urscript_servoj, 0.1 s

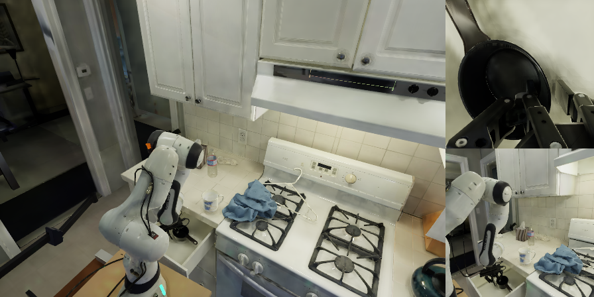R joints -1 45 19 -135 -98 155 59, 353 163 -157, 12 -16 -98, -76 62 -19, 25. Camera -342 -504 980, 76 39 -52, 46 -89 0
servoj([-0.0201, 0.7930, 0.3238, -2.3483, -1.7073, 2.7069, 1.0344])
rq_move(179)

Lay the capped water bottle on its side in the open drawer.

servoj([-0.0251, 0.7828, 0.3261, -2.3552, -1.7056, 2.7146, 1.0354])
rq_move(180)
